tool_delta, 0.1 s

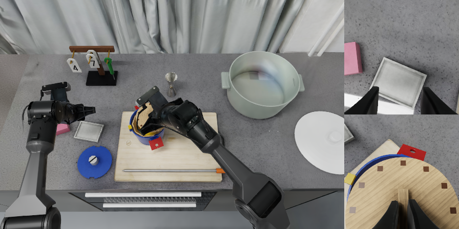R -68 697 382, -42 79 44, 73 0 69, 10. L -329 709 395, -8 88 46, 99 0 17, 36. Camera 870, -1 87 48, 100 1 0

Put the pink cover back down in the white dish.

R517488507500502498495 L499432531505491489499
